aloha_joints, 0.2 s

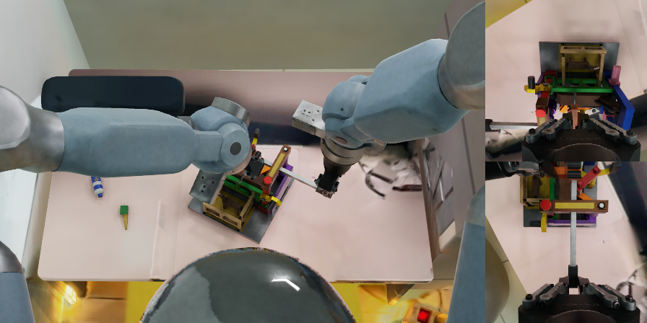R joints 61 75 -136 98 111 -25 -10, 437 -202 144, 0 1 -100, 82 -57 -1, 14. L joints -40 -78 97 -90 41 -23 34, 502 -58 148, 28 -20 -94, 57 82 -1, 10. Camera 5 8 1215, 43 -5 -90, -11 -99 0
[-0.694, -1.370, 1.695, -1.571, 0.721, -0.400, 0.587, 0.09, 1.057, 1.304, -2.378, 1.716, 1.946, -0.436, -0.173, 0.13]

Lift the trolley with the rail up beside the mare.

[-0.694, -1.370, 1.695, -1.571, 0.721, -0.399, 0.587, 0.00, 1.051, 1.315, -2.368, 1.701, 1.954, -0.445, -0.177, 0.00]
